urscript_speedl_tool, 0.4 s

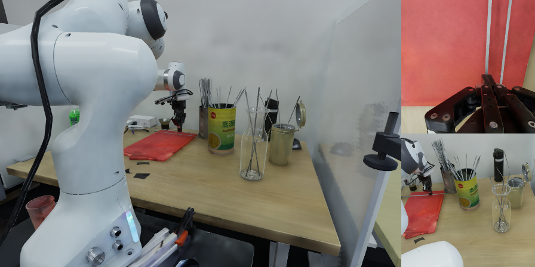R -114 331 1089, 0 100 1, 36 -1 93, 3. Camera 386, 0 31 95, 100 0 0

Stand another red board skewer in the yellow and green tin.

speedl(in_tool([0.000, 0.000, -0.001, 0.00, 0.00, 0.00]), a=5)
rq_move(255)
